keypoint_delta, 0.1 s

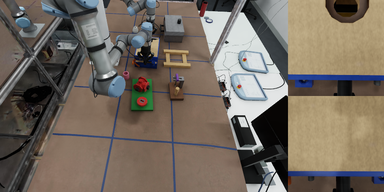R 22 875 972, 0 100 0, 99 0 -11, 22. L 64 875 1330, -1 100 0, -99 -1 11, 22. Camera 986, 1 82 58, 100 -1 0

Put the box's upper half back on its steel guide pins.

R500507500522500498478500502 L500508500522499497478499502
